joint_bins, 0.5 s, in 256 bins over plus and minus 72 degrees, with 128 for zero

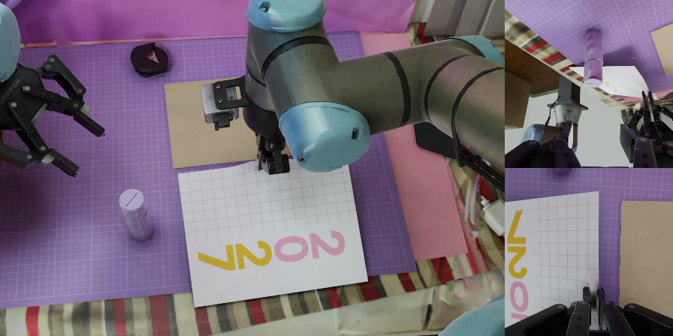R joints 102 -83 119 -126 -90 97, 429 -76 89, 0 0 -100, 100 10 0, 9. L joints 81 -80 111 -90 -145 -232, 391 154 198, -43 -76 -49, 87 -49 1, 54. Camera 1 14 847, 48 -8 -88, -7 -100 5

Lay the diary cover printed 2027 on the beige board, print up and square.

128 146 105 133 128 128 1 128 128 128 128 128 128 157
